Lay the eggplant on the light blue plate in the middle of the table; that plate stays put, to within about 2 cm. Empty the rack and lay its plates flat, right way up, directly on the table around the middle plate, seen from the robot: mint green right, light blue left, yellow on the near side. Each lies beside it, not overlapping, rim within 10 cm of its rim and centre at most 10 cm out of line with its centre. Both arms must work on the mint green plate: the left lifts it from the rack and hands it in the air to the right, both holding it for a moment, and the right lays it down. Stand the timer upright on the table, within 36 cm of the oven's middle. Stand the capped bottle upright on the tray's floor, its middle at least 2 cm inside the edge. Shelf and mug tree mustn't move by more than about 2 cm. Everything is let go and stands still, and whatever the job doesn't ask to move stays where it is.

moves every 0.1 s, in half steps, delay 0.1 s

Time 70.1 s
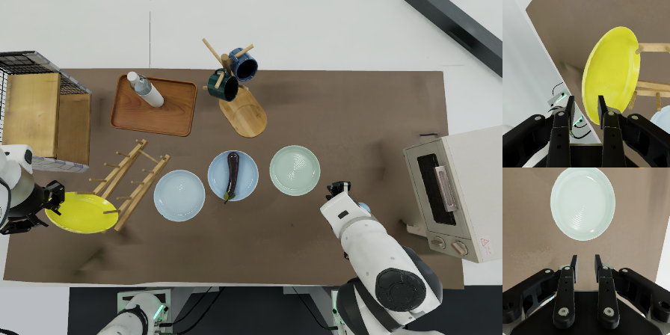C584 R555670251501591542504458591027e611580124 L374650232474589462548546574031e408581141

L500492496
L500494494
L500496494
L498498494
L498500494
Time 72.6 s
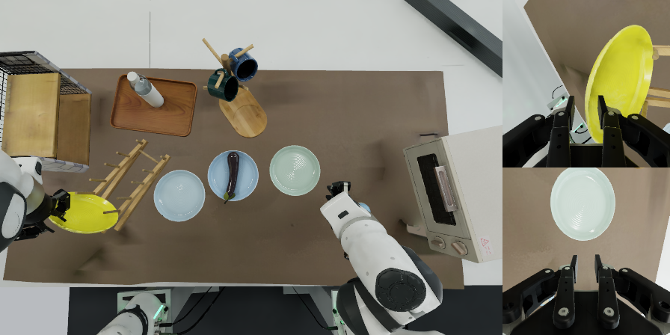C584 R555670251501591542504458591027e611580124 L370659227473588461547547574031e410581137

L502502506504500498468
L500504506502500498468
L502504504502500498469
L502502504502500498484
L502502502502498498493
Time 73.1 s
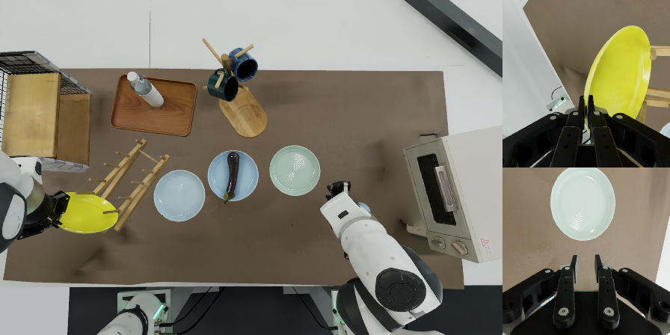C584 R555670251501591542504458591027e611580124 L370659228473588462548547574006e410581137

L500502502502498498493
L500478500500498498493
L500452500
L498408498
L498368496
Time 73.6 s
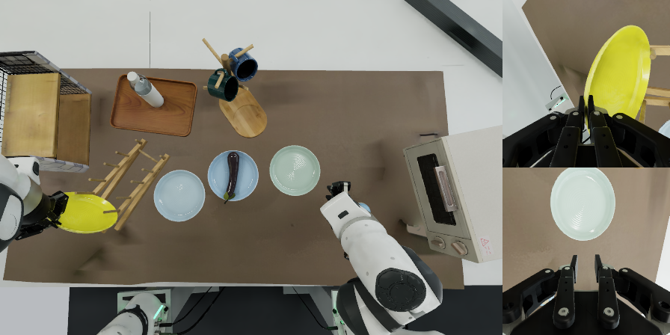C584 R555670251501591542504458591027e611580124 L370657228474589462548546575006e411581136

L502346496502506492493
L506342498506514484493
L532398496510520474493
L560454495512522470493
L558492491508518476493
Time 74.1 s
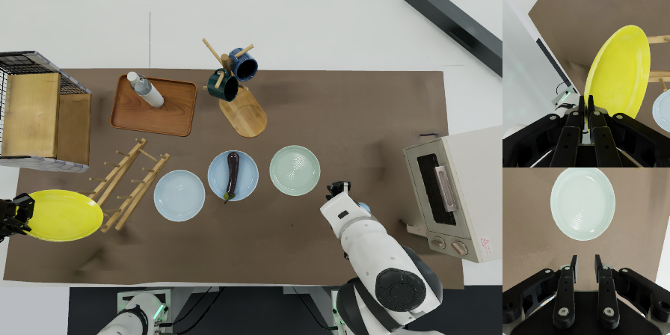C584 R555670251501591542504458591027e611580124 L374634228482594471559534573006e412581133

L566522487504518480493e506504462
L570540485506518480493e506504456
L576552485508520478493
L554540485506516486493
L554540483506516486493
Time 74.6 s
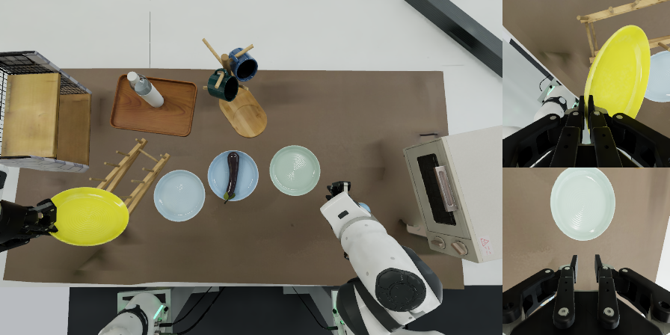C584 R555670251501591542504458591027e611580124 L388639227493597477572521566006e414582126

L562542483506516484493
L574548483508518480493
L554538485506514486493
L556540483506514486493
L562542483508516484493
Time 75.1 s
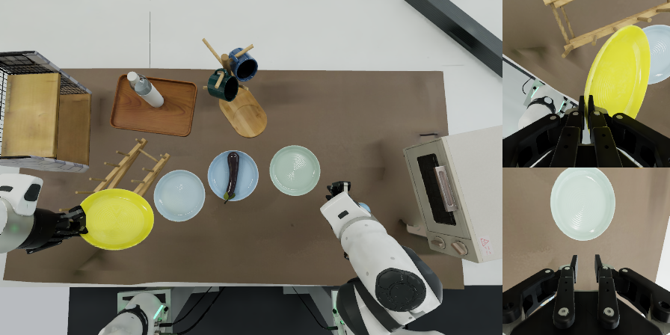C584 R555670251501591542504458591027e611580124 L400647225502598482580509560006e416584119

L574548483510518482493
L556538483506514488493
L558540483506514486493
L562542483508516484493
L574548485510520480493
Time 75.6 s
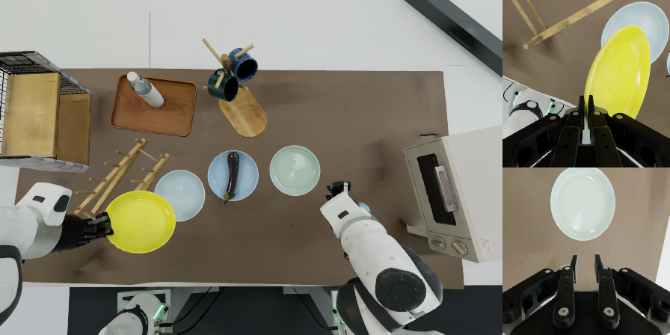C584 R555670251501591542504458591027e611580124 L411654224511598487585497553006e417585114

L556538483506516486493
L558540481506516486493
L564542483508516484493
L576548483508518480493
L558538483506514486493
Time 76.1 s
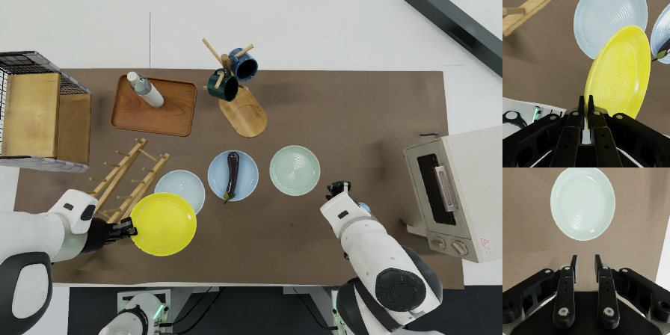C584 R555670251501591542504458591027e611580124 L424663222524597491589482542006e416587109

L560540483506516486493
L566542483508518484493
L578548483510520480493
L560538483506516486493
L562540481506516486493
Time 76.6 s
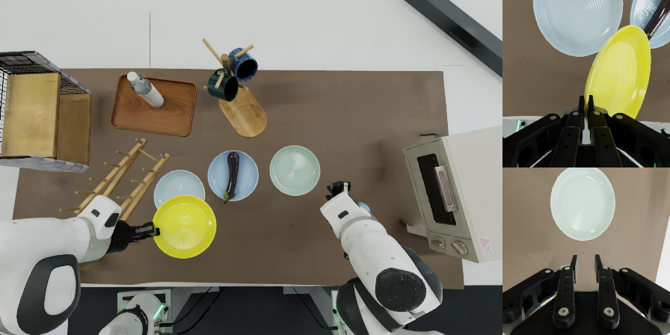C584 R555670251501591542504458591027e611580124 L435670221534594494590470532006e414587106

L568542483506518484493
L580550483508520482493
L564542485506516486493
L568546485504518486493e472488520
L576548487504520484493e470482532
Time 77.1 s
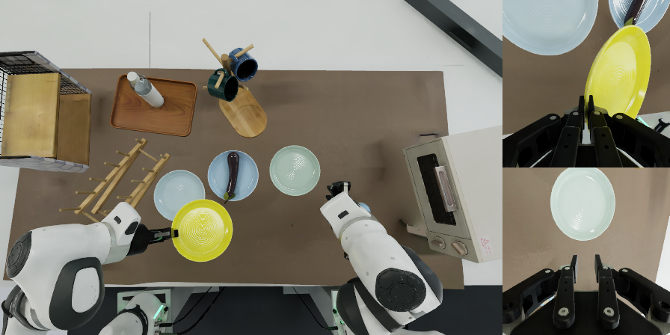C584 R555670251501591542504458591027e611580124 L445678219544590496588458522006e411587105

L588554487506524480493
L574546489502520484493
L574552491500520484493
L580556493500522480493
L590564493502524478493
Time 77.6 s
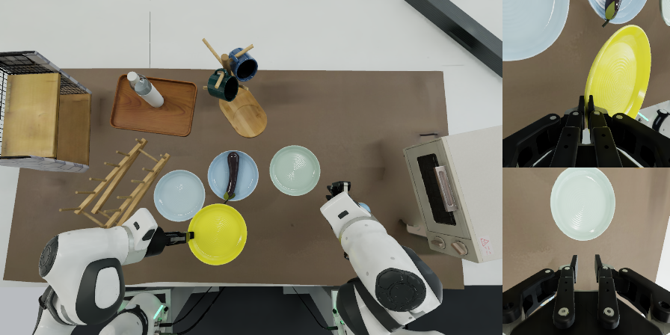C584 R555670251501591542504458591027e611580124 L456685217553585498584447510006e407585108

L574556493500520484493
L568560491500520484493
L564558493500520484493
L564558493500520484493
L560556493500518486493
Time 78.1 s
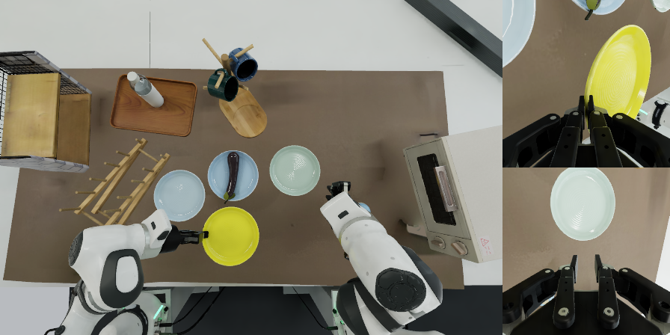C584 R555670251501591542504458591027e611580124 L465694216562579496579438499006e405582117

L552544493498514488493
L548536495498514490493
L546530495498512490493
L544526498498512492493
L544524498496512492493
